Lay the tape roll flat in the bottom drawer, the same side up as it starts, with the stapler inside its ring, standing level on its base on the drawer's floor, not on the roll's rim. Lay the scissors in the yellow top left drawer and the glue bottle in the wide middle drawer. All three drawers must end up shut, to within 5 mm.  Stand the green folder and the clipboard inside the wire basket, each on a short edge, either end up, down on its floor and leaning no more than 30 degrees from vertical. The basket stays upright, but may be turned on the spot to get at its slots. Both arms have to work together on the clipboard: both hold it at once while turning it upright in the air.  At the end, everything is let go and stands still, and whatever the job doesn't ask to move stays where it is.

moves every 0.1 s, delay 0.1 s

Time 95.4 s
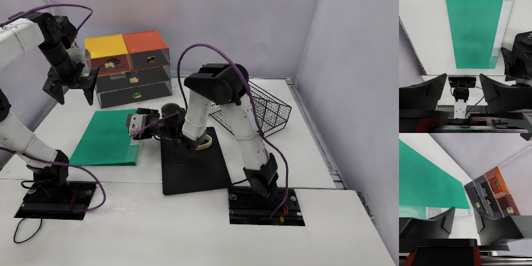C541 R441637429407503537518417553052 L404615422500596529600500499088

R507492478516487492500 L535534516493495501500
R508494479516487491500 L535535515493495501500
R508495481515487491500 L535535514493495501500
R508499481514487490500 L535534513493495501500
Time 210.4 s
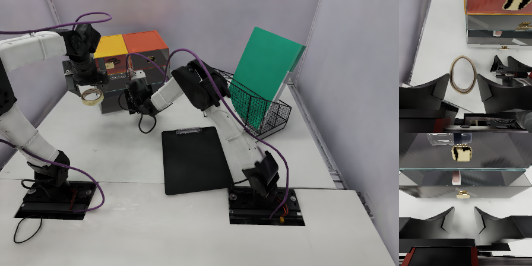C541 R436649472466533588593497537055 L403619448472577557592504539073

R499498499
R499498499
R499498499
R499498499
R499498499
R499498499
R499498499
R499498500
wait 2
R496498508
R492497517
R490496521
R492501523
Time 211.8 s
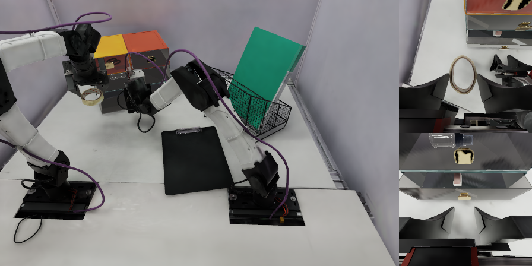C541 R434647474466531589593498537055 L403619448472577557592504539073

R497508518498499498500
R499512517497499497500
R502512513497500497500
R502510509497500498500
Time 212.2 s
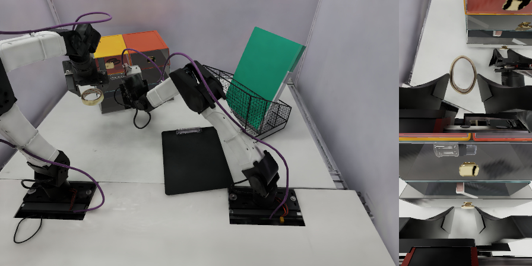C541 R431646478465530589593498537055 L403619448472577557592504539073

R503509505497499498500
R503507504
R502506504498499499460
R502505504498500499460
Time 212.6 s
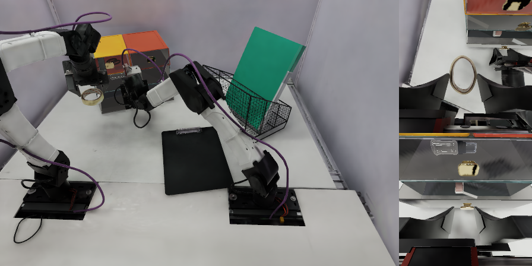C541 R431647479466532589593497537049 L403619448472577557592504539073

R501504504499500500460
R499504502499499501467
R499504500499499501466
R498504499499499501466
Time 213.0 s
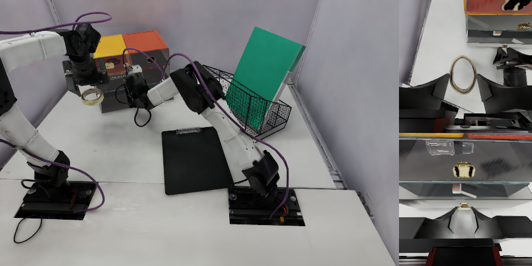C541 R432647480467532589593496536035 L403619448472577557592504539073

R502504487
R506504475
R513505463
R519505452
R516505461497501499490
R516505460497501499490
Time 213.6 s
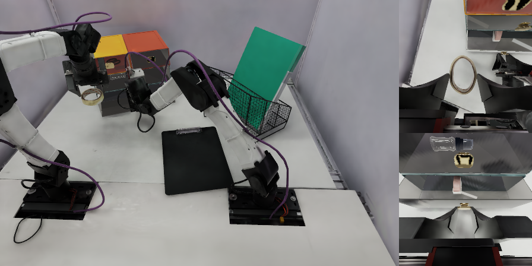C541 R435647473465530589593497537035 L403619448472577557592504539073

R517505458497501499490
R516505462497501498490
R517505459497501498490
R518505457497501499490
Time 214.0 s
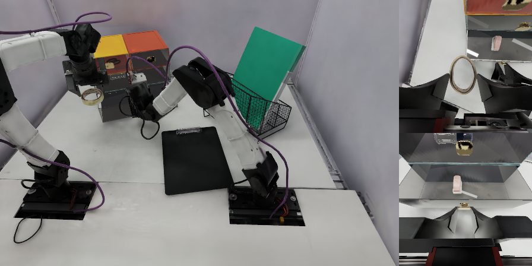C541 R439647464465530589593497537035 L403619448472577557592504539073

R517505461498501499490
R517505460497501499490
R516505462
R515505467498501499490
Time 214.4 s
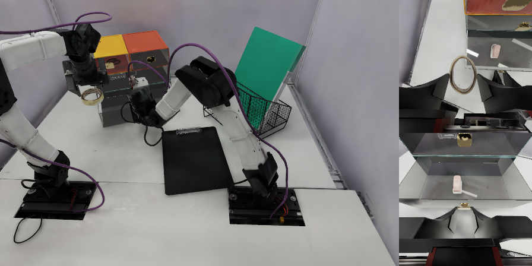C541 R442647455465530589593497537035 L403619448472577557592504539073

R512505476498501499490
R508505485498501499490
R507504488
R507504488498501499520
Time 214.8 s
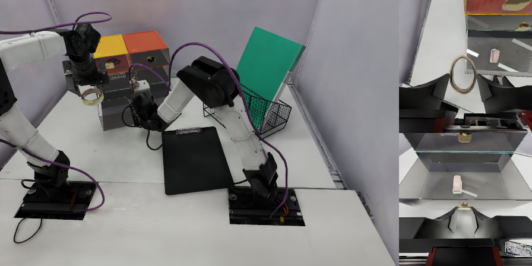C541 R443647451465530589593497537035 L403619448472577557592504539073

R507504488498501499520
R506505490498501499520
R504496496
R501486504502502502500
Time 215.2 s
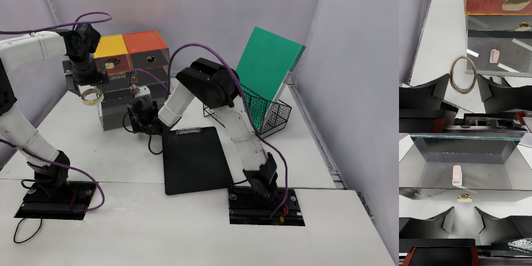C541 R445652446465535587592496539054 L403619448472577557592504539073

R501484506503502502500
R501487506503502502500
R506492493 L510506507501500500490
R510496481 L521512515503501500490
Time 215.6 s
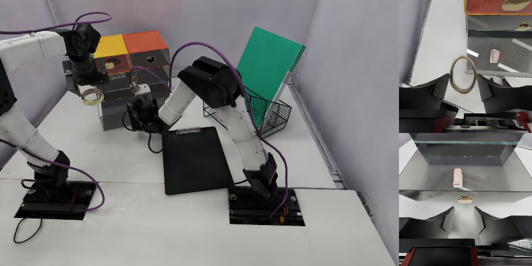C541 R445649446465534587592498538055 L403619448472577557592504539073

R516489472500499503500 L528517521503500500490
R516477468498497508500 L533521524503500500490
R515470473498497512500 L529520523503499499490
R515466476497496514500 L527515523505498499490
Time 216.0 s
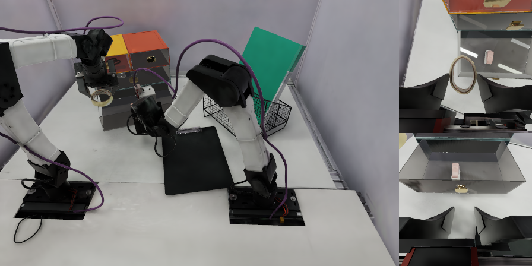C541 R451645439464534587592499538055 L411624453474577559593504537073

R514472474495494514500 L527512524506498499490
R515478471493492512500 L529511524506499499490
R509490478494493508500 L522507519505499499490
R509489478493493508500 L521507519505499499490
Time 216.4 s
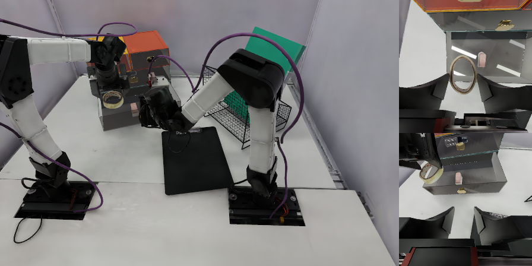C541 R457632432457528586590515541055 L418629458474575561593503536073

R511490477492492508500 L522507520506498499490
R517488473491491508500 L527510524506499499490
R512491480493493506500 L522509518504499499490
R510489480493493507500 L520508517504499499490
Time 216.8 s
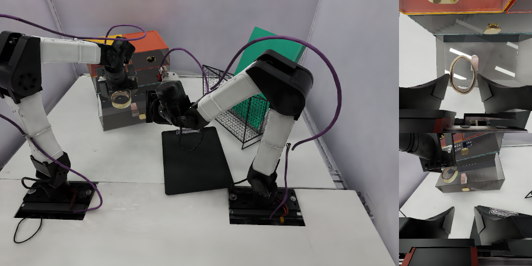C541 R462623425449526582585526545055 L424632463475573563594502535073

R512494479492493506500 L519506517505498499490
R518494473490492506500 L523507520505499499490
R513495480492493505500 L519507515504499499490
R512492480492493506500 L512505509
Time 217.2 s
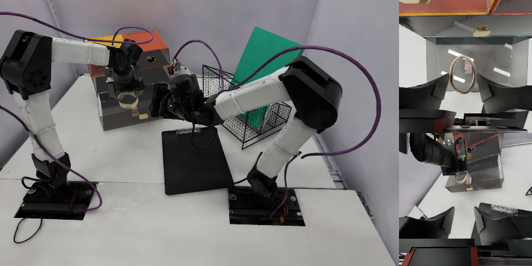C541 R467614420443523579580537547055 L429635467476571566594500535073

R512496478491492505500 L506501505
R516496473490491506500 L504499504
R511497479492492504500 L503500503
R511495479492492505495 L503500503
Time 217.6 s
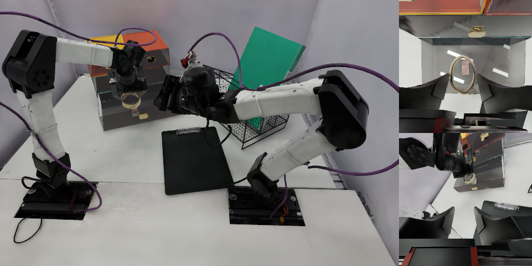C541 R473606414437518575573548549055 L431635468476571566594499535073

R510498478491492504495 L503500502
R514494474490491505500 L503501502
R509497480492492504500 L501501501
R509495480491492504500 L500501500
